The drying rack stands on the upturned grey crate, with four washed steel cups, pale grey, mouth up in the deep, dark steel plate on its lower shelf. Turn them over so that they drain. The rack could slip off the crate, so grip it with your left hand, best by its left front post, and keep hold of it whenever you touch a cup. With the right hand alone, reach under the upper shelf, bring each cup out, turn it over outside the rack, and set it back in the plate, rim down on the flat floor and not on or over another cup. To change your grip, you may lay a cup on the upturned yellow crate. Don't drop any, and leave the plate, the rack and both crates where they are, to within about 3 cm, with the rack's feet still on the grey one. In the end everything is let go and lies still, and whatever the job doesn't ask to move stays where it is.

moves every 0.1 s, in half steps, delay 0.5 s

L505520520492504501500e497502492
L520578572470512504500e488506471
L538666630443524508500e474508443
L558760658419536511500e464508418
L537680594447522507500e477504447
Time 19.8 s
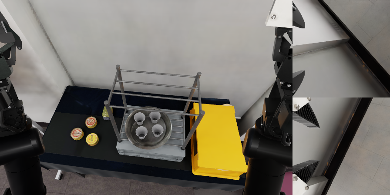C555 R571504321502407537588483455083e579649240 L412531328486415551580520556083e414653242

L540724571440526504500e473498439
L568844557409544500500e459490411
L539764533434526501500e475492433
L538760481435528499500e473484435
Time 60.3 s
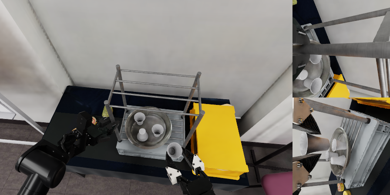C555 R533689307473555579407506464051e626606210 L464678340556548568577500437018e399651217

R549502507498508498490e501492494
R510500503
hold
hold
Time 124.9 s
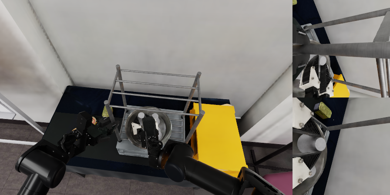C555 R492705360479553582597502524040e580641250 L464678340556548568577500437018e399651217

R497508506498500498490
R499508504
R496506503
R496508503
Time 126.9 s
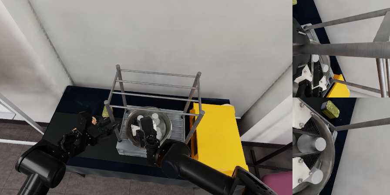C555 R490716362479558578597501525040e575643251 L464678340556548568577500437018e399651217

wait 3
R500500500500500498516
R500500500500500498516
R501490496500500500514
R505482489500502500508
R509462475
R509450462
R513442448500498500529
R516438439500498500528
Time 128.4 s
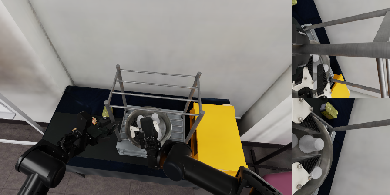C555 R492707356480558579597500524057e580641249 L464678340556548568577500437018e399651217

R514460442
R510472456
R507488477
R503496492
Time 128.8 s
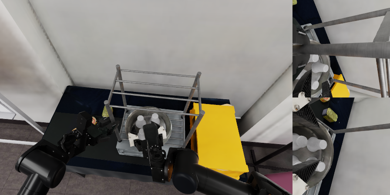C555 R495695343480558579597501524082e589640245 L464678340556548568577500437018e399651217

R504500497
hold
hold
hold
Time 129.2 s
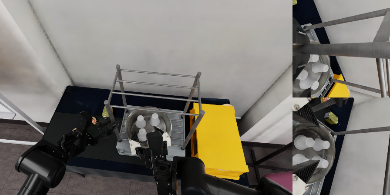C555 R497688333479558579597501524083e595638241 L464678340556548568577500437018e399651217

hold
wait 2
L500500500500500500540
L500500500500500500540
L495502493498500500540
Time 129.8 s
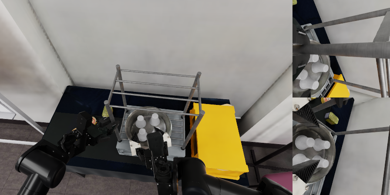C555 R497687333479558579597501525083e595638241 L464678340556548568577500437018e399651217

L492502487498500500540
L485490482498500500530
L483482476498500500519
L476474471498500502508
L473470463
L476472471
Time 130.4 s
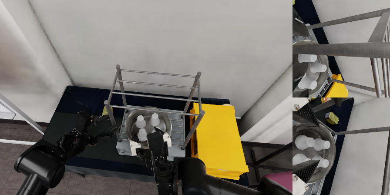C555 R498687333480558579597501524083e596638241 L463676340556547569577501437064e398650216

L481480476
L488494486
L495506495
L499510496
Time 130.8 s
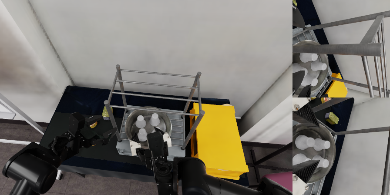C555 R498687333480558579597501524083e596638241 L460671335556547568577500436084e396649213

L499510496
L497510496
L497510496
L500508498
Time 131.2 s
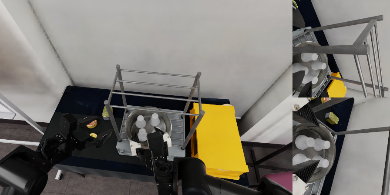C555 R498687333480558579597501524083e596638241 L457666332556547569577501436084e394647210

L500506498
hold
hold
hold
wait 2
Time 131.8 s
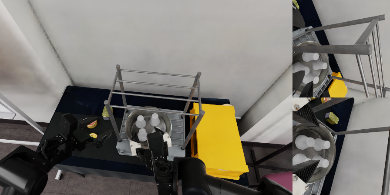C555 R498687333480558579597501524083e596638241 L457667331556547568577500436084e394647210

hold
hold
hold
hold
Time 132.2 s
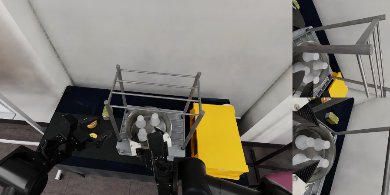C555 R498687333480558579597501524083e596638241 L457667331556547568577500436084e394647210

hold
hold
hold
hold
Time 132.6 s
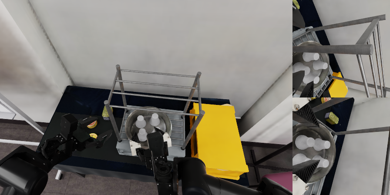C555 R498687333480558579597501524083e596638241 L457667331556548568577500436084e394647210

done
